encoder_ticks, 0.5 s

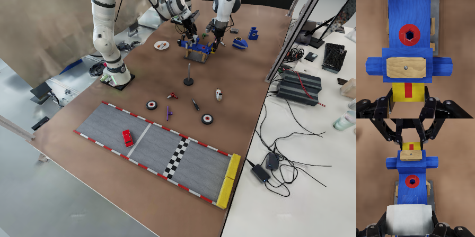R joints 41 21 22 -118 -59 140 103, 354 12 155, 51 3 -86, 6 -100 0, 66. L joints -21 49 -31 -78 24 119 121, 527 23 117, -4 -2 -100, -7 100 -2, 45. Camera 846 -1128 869, -28 48 -83, 87 49 -2
2516,2286,2300,705,1381,3641,3225,66,1805,2608,1690,1162,2318,3407,3429,45

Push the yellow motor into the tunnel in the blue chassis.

2514,2289,2297,707,1381,3642,3222,25,1805,2609,1678,1157,2311,3387,3442,6
